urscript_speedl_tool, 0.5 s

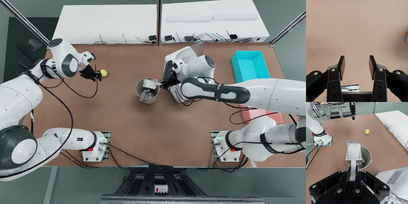R 47 755 377, -58 81 8, 21 5 98, 19. L -416 793 442, 12 99 0, 99 -12 0, 45. Camera 1066, -1 95 32, 100 1 0

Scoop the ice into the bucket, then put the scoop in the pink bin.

speedl(in_tool([-0.031, -0.004, 0.120, -0.12, -0.15, 0.09]), a=5) # right
rq_move(254) # right
speedl(in_tool([0.000, 0.000, 0.000, 0.00, 0.00, 0.00]), a=5) # left
rq_move(127) # left
